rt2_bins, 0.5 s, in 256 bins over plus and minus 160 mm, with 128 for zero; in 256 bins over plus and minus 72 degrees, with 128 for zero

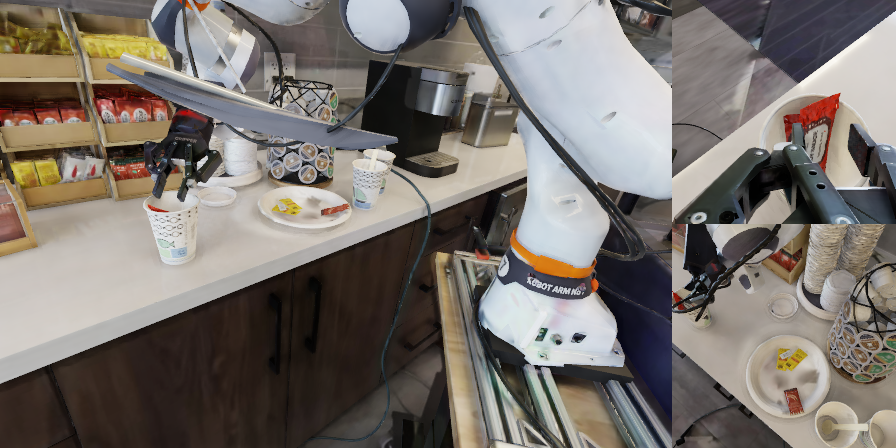R 630 21 127, -9 78 -62, 99 13 3, 39. Camera 267 536 397, 12 -88 -47, -98 -18 9

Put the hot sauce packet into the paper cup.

0 87 80 130 96 92 172 111
